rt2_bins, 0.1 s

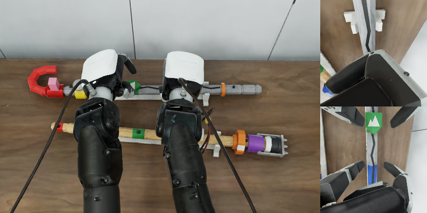R 613 2 53, 15 15 -98, 99 2 16, 37, tips -5 128 181, -7 183 178, -16 123 109, -30 128 112, -51 130 118. L 615 76 69, 13 -55 -82, 99 2 14, 40, tips 49 131 169, 45 190 164, 39 129 100, 54 130 101, 76 130 103. Camera 150 8 844, 46 0 -89, 1 -100 0

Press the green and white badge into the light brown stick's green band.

0 128 128 126 127 128 129 139 128 128 128 128 128 128 128 128 128 128 128 128 128 128 128 128 127 126 128 128 128 133 128 128 128 128 129 128 128 128 128 128 128 128 128 128 128
